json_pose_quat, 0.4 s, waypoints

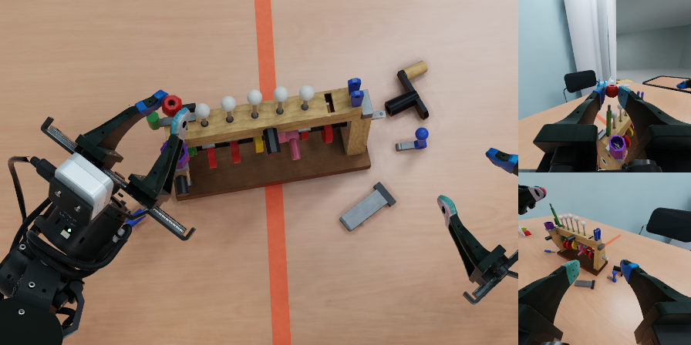R 254 -192 157, 78 61 -10, 62 -78 7, 59. L 317 89 224, 72 -65 26, -65 -76 -8, 17. Camera 40 25 918, 30 -2 -95, -6 -100 0
{"right": {"position": [0.254, -0.192, 0.157], "rotation": [0.197, -0.693, -0.265, -0.641], "gripper": 0.059}, "left": {"position": [0.317, 0.089, 0.224], "rotation": [0.255, 0.559, -0.240, 0.752], "gripper": 0.017}}

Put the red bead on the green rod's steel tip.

{"right": {"rotation": [0.194, -0.691, -0.268, -0.642], "gripper": 0.060}, "left": {"position": [0.325, 0.085, 0.212], "rotation": [0.267, 0.537, -0.228, 0.767], "gripper": 0.000}}
